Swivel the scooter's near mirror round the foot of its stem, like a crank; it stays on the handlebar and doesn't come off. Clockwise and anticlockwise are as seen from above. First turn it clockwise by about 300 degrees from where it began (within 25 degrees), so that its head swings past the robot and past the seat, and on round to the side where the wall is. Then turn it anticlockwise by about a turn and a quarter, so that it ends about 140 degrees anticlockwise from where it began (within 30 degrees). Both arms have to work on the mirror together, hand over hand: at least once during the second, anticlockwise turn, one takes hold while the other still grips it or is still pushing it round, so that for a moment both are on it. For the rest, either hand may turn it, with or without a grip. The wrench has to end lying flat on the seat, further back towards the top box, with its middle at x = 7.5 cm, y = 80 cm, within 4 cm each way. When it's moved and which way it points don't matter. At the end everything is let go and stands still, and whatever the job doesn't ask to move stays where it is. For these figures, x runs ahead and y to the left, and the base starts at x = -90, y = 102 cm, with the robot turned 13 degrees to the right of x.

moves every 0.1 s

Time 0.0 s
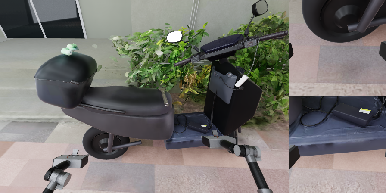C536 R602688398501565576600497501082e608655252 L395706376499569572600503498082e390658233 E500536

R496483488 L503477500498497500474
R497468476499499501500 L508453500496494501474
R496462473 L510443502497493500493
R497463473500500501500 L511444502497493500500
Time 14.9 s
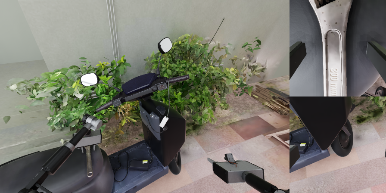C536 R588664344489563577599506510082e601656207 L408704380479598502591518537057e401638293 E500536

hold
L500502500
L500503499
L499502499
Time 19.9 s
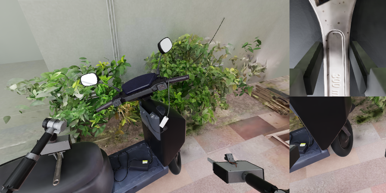C536 R586663344489563577599506509082e598656206 L368699366484599499592515536023e377643280 E500536

L500502500
L500503500
L500504500
L500504500
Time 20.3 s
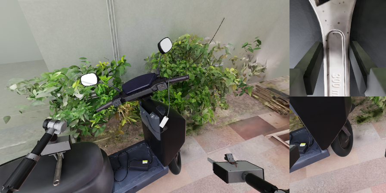C536 R586663344489563577599506509082e598656206 L368701366484599499592515536023e377644280 E500536

L500503500
L500503500
L500503500
L500503499
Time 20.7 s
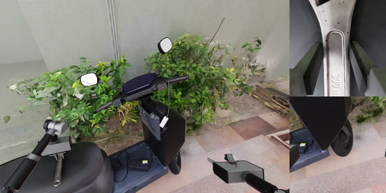C536 R586663344489563577599506509082e598656206 L368702366484599499592515536023e377644280 E500536

L500503499
L500504500
L500502500
L500502500
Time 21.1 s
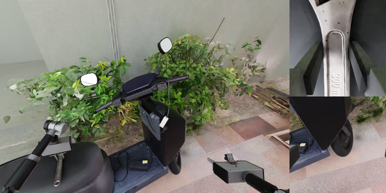C536 R586663344489563577599506509082e598656206 L368702367484599499592515536023e377644280 E500536

L500503500
L500500500
L500500500
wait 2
L500499500500500500516
L500497500500500500516
L501494500500500500506
L500492500
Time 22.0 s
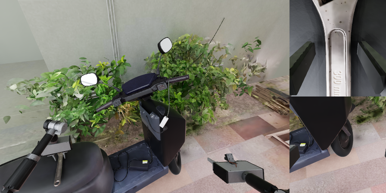C536 R586663344489563577599506509082e598656206 L368701367484599499592515536040e377644280 E500536

R486486513505498499500 L504477504502501499500
R472473526510496498500 L508462507504502497500
R466470526511495498500 L510460510508504494500
R465469523511495498500 L511463512512506492500
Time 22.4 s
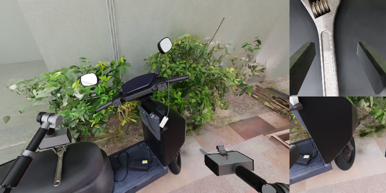C536 R575653353487553584599502515082e593657212 L373685371491599510595505532039e377643281 E500536

R463468521510495498500 L513463513513506492500
R462468519510495498500 L514461513512506491500
R461467516510495499500 L516458516512506491500
R461467513510495498500 L517458518512506492500
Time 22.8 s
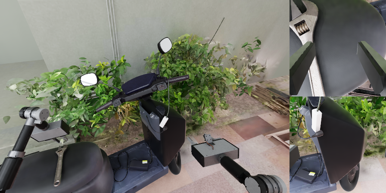C536 R559639360482540590597496522082e587658219 L379669377506596528597488522039e377643281 E500536

R460467511510495498500 L518458518512506492500
R459467509509495499500 L519458518511505493500
R459467507509496498500e475498512 L519458519510505493500
R459467506509496498500e475497511 L519458520510505493500
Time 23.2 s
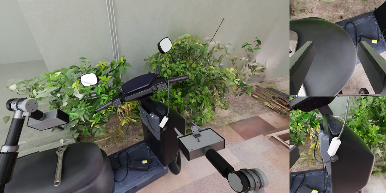C536 R542625364477527593596489527082e579658224 L387650385519589542596474511039e379640285 E500536

R458467503508496499500 L520459521510504494500
R458467502508496499500 L521459520509504494500
R458467500509495499500 L521459520508505494500
R458468498508496498500e489498515 L520459521509504494500
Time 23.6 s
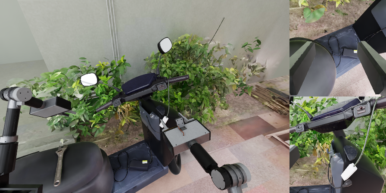C536 R524611364472515595594483531082e570656229 L396632394530580552594465500039e382635293 E500536

R458469497508496498500 L520459521509504494500
R457467496509496498500 L521460521508504494500
R458468495507496498500 L522459522507504495500e514483520
R457468493507496499500e488495519 L522459521507504495500e514482520
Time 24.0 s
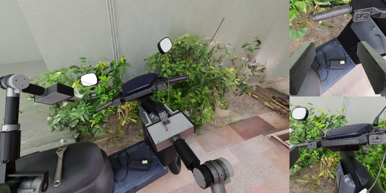C536 R508599363467506594591477533082e564655234 L404617402538571559591459491039e386630300 E500536

R457468492508496499500e491496520 L522459521508504494500
R457469491508496498500 L522461522507504495500
R458470490507497499500 L522461522507503495500
R458469489507497499500e488493523 L522460521507503495500
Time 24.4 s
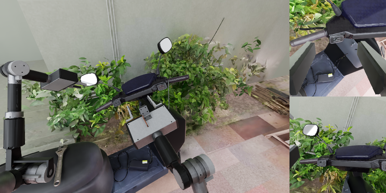C536 R488584358462495592589471535082e556652240 L414598413548559564586452481039e390621309 E500536

R458470488507496499500e494494530 L522460521507504496500
R458469488508496498500 L522460522507504496500
R458470487507497498500 L522461522506503495500
R457470486506497499500e486488526 L523461521506503496500
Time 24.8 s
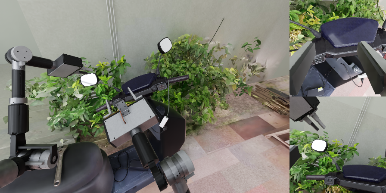C536 R470572353458487590586465536082e550648249 L424581423555549567581449471039e394611315 E500536

R457471485506496499500e491487533 L523461521506503496500
R458469484508496498500 L523461522506503496500
R477483490504498499500 L513478512503502498500
R494495497e501497511 L503495502
